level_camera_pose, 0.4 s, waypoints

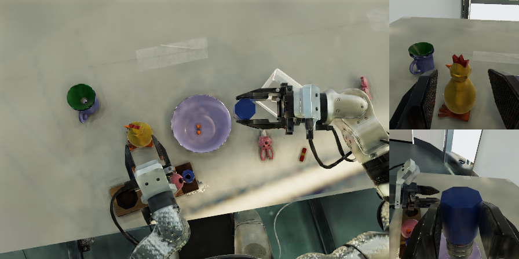R 79 579 160, -100 4 -1, -1 -16 99, 33. L -100 688 121, -37 18 91, 93 3 37, 47. Camera 822, 0 98 22, 100 0 0
R520645290400504499499484599033 L475672280463518591593503537047

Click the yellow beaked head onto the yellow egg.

R520645290400504499499484599000 L484664284505522597598519491081
